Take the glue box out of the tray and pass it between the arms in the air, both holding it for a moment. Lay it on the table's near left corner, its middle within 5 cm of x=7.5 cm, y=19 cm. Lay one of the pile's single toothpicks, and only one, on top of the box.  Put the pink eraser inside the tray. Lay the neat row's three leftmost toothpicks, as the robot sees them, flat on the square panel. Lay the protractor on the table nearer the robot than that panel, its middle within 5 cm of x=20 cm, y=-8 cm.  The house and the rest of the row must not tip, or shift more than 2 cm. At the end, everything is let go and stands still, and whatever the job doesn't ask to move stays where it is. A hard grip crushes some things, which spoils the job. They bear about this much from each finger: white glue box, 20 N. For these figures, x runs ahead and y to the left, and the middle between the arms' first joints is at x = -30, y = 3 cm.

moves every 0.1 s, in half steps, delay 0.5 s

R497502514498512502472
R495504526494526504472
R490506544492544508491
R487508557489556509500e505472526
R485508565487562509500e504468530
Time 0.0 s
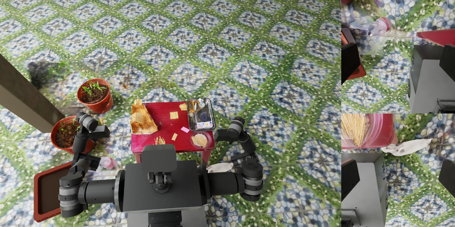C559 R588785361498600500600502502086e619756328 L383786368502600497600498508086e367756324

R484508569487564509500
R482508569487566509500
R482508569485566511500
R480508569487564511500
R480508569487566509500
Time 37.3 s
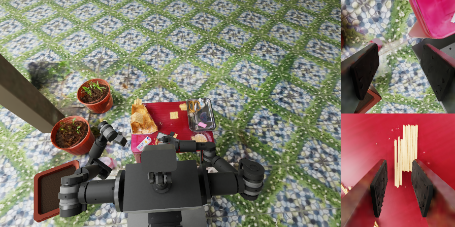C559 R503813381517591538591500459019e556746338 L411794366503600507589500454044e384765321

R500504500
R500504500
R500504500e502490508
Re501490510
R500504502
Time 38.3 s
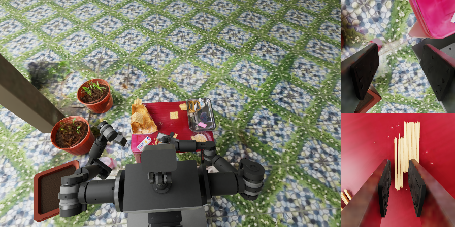C559 R503815381518591538591499460016e556745339 L411794366503600507589500454044e384765321

R500498500
hold
R500500500500500500495
R500500500500500500495
R502500500500500500495
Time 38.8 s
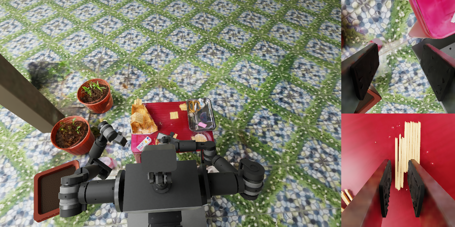C559 R503815381517591538592500460016e556745339 L411794366503600507589500454044e384765321

R500500500500500500495
R500500500500500500495
R500500500500500500495
R500500500500500500495
R500500500500500500495
R498500500500500500495
R498500500500500500508
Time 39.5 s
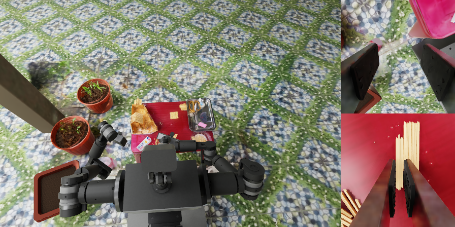C559 R503815381517591538592499460006e556745339 L411794366503600507589500454044e384765321

hold
hold
hold
hold
R500488500
R500476500
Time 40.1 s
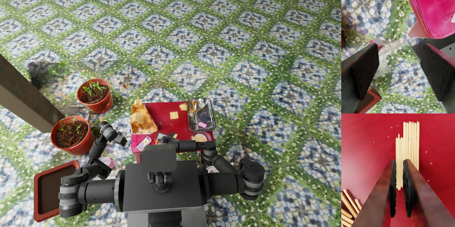C559 R503815381518591538591499460006e556745339 L411794366503600507589500454044e384765321

R499460512500496500500
R501450524500492500500
R507470564500478500500
R511492601500464500500
R514498613502460500500
R512498613502460500500
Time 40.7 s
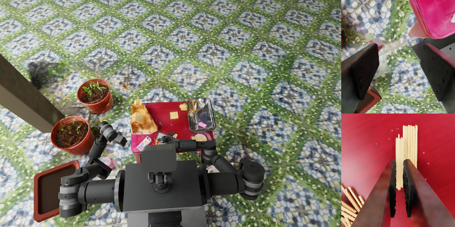C559 R503812381517591538592499460006e557744340 L411794366503600507589500454044e384765321

R512500613500462502500e517486513
R512500613500462502500e502486508
R509500597500466500500
R508500583500472500500
R503512554500482502500
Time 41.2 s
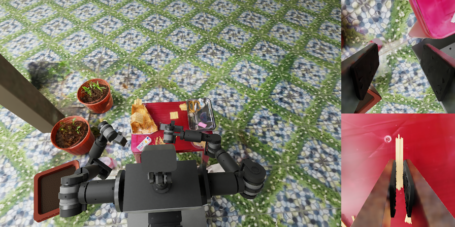C559 R505807403506591542599499488006e563738347 L411794366503600507589500454044e384765321

R500522530500492502500
R499526512
R498526502
R498516498
R496504498
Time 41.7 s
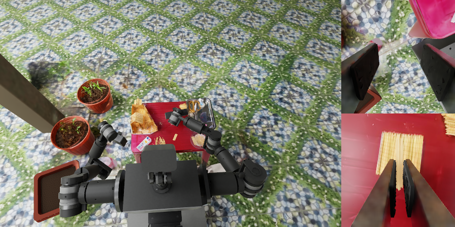C559 R508808429493591541598498520006e561732349 L411794366503600507589500454044e384765321

hold
Re510502505
Re512502505
Re510506503
Re508506500
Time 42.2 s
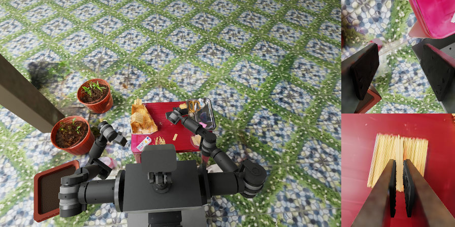C559 R508813432491591541597499523006e554732346 L411794366503600507589500454044e384765321

Re508506500
Re508506502
R500500500500500500540e512502505
R500500500500500500540e512502505
R502500500500500500537e510506503
